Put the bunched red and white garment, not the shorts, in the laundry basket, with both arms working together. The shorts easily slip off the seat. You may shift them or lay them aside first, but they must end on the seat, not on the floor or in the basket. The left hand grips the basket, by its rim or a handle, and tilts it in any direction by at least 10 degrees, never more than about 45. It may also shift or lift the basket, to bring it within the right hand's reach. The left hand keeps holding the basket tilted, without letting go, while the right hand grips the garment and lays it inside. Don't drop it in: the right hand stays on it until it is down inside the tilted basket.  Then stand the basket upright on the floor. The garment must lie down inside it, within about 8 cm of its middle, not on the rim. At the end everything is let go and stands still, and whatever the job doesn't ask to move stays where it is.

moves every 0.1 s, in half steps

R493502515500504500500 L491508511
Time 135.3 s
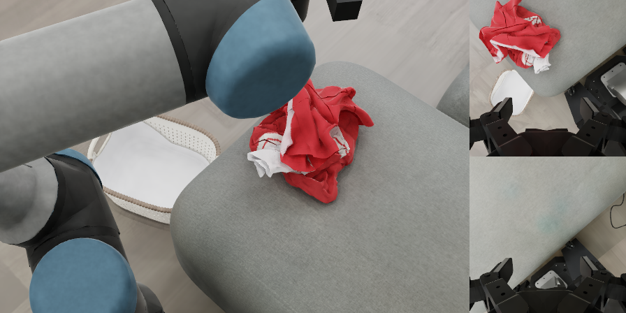C559 R601631268498600498510498401085 L508629357501600502513502401085

R487506529500510500500 L481516524499498499500
R472512563500520500500 L461532549497496500500
R458518592500530500500 L442548572494494500500
R441526632500542500500 L417570602494492500500
R426534663500554500500 L398586625492490500500
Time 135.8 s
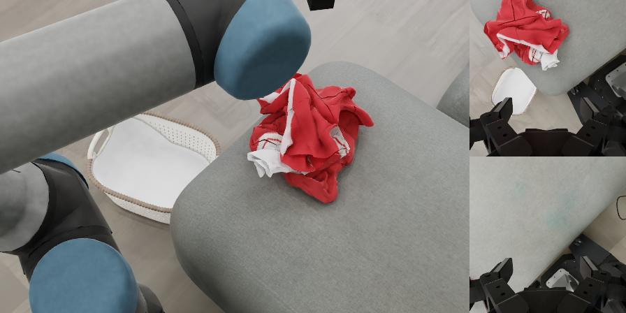C559 R597633279498600498498498400085 L502633365502600501515501401085

R414538688500562500500 L382598643492490500494
R405542705500566500500 L372604653492488500494
R401544714499570499500 L367610658490488498491
R398546717499570499500 L364612661490488498490
R396546718499572499500 L364614661490488498494
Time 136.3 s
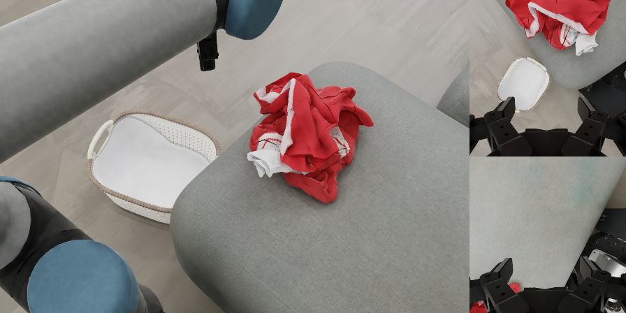C559 R584638309498600499464498407085 L484648388502600497520496402078

R395546720500572497500 L364614661490488498495
R395546720501572499500 L365618660490486498495
R395548720501572499500 L367622658490486498500
R395548720500572500500 L371632651490486498495
R396548721500572500500 L374640649489486497495
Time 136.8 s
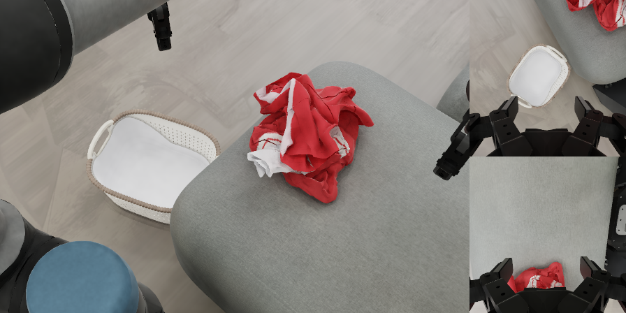C559 R570644339499600500435499424085 L466664410503600493526492404072

R396548721500572500500 L381654639490486498495
R396548721499572499500 L385664632490488498495
R395550720499570499500 L396680617493490498494
R396550718499570499500 L403692604493490498494
R396550718499572499500 L416706586493492498494
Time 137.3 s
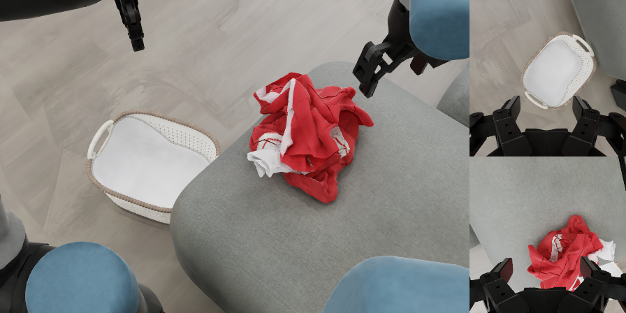C559 R554651376499600500410499456085 L448691432505599488533487406065

R398552717499572499500 L428716569493492498494
R401558703499572499500 L441726554493492498494
R407566689499572499500 L447730543493492498495
R419586658499554499500 L455726534494492500494
R429602631500538500500 L460720527496494498495
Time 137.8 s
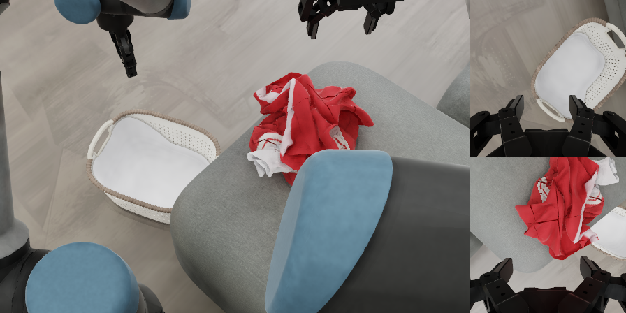C559 R541657404500600501401500488085 L440720441506599485536484408058

R443622594500522500500 L471702514496496498500
R455638566499512501500 L482684501
R465628542499506501500 L490650493
R474616528 L496622487
R483582514 L497582489
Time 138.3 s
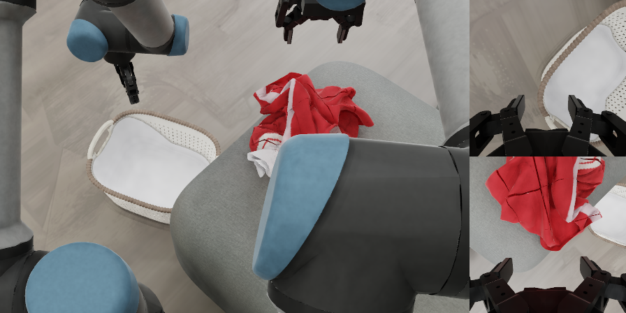C559 R534676417500600501400500498085 L437749443506599484537483409055

R489556508 L499552490
R493536501 L499530493
R496524498 L499516496
R497516497 L499510496
R497514497 L499506496
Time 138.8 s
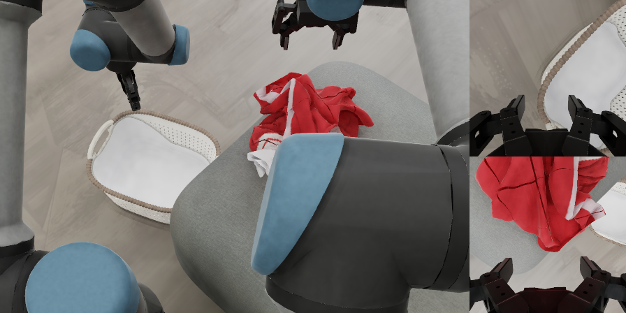C559 R533680418500600501400500498085 L437753442507598484537483409055

R497512497 L499504496
R497508497
R499504499
hold
hold
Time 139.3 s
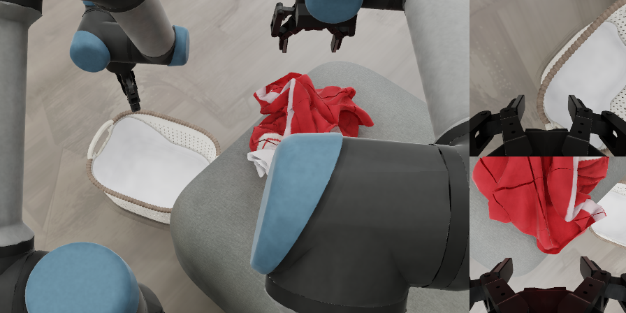C559 R533682417500600500400500498085 L437754442507598484538482409055

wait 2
R499514501 L486500500500498500500
R497532503 L473502501500496500500
R494556506 L465518498
R494576506 L460534496500494500500
R494586506 L469552494
R496590504 L480566491
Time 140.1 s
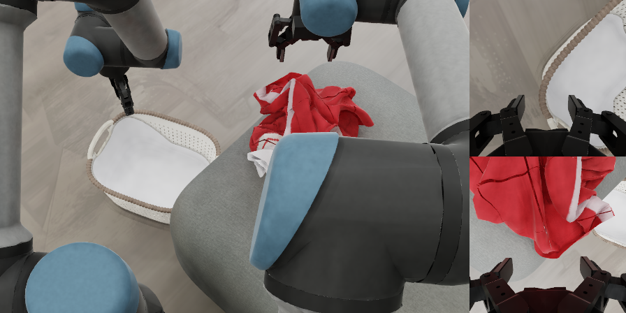C559 R532689418500600500400500498085 L433757441507598484539482410055

R497592503 L492574491
R499590501 L499580490
R500586500 L503576492
R500580500 L504570493
R500558500500502500460 L504550496501500501460
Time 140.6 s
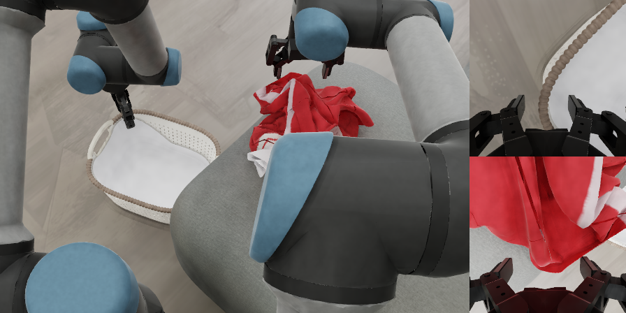C559 R532703418500600500400500498085 L431769439507598484540482410055

R500538500500502500460 L504532499501500501460
R500522500500502500460 L504518502501500501460
R500512500 L503508503
R500506500500500500460 L504504504500500500460
R500504500500500500460 L504502504500500500473
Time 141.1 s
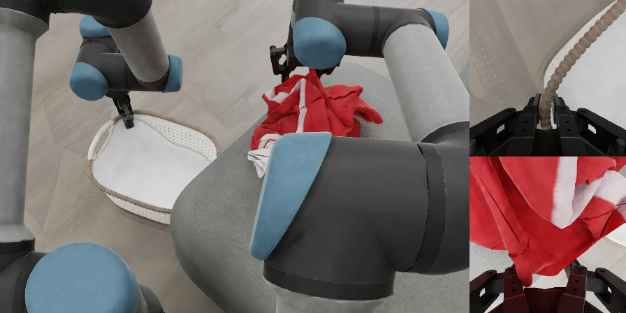C559 R532707418500600500400500499046 L432772438507598484540483410015

R501502499499500499460 L503500503500500500485
R500502497499500499460 L501498501500500500485
R500502497499500499463 L500498500500500500491
R500500500500500500470 L500498500500500500491
R500498500500500500484 L500498500500500500491
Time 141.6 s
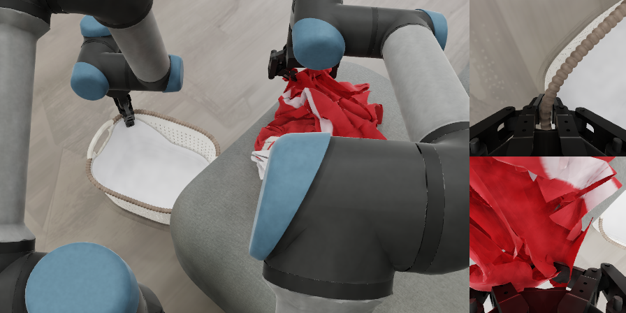C559 R532707418500600500400500499014 L432772439507598484540483410009

R500498500500500500486
R500498500500500500487
R500498500500500500487
hold
hold
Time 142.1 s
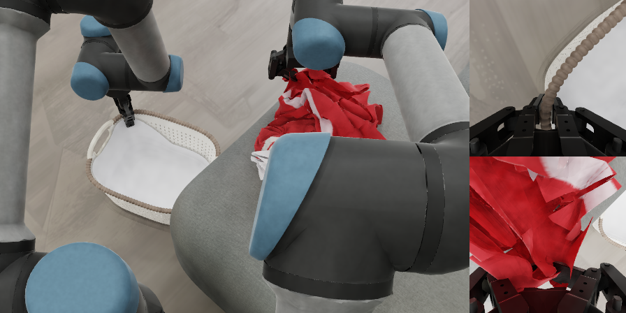C559 R532707418500600500400500499013 L432772439507598484540483410009

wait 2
R501482501
R501466501
R501438501
R503414500
R509390495
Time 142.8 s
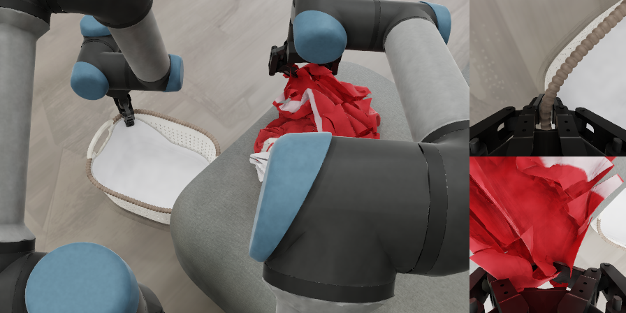C559 R531703417500600499400500499013 L432772439507598484540483410009

R517376489
R526366481
R534360475
R534374475
R530392477
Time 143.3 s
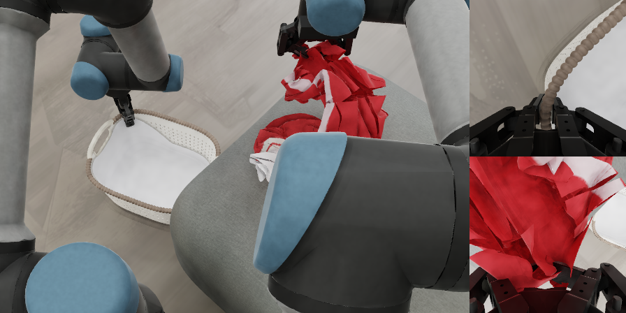C559 R535685414500600499400500499013 L432772439507598484540483410009

R523422484
R516448490
R511468495
R509478497
R507484499
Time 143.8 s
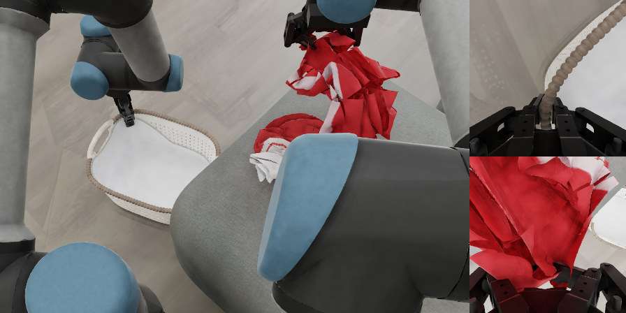C559 R537678413500600499400500499013 L432772439507598484540483410009

R506486500
R503490500
R503492500
hold
hold
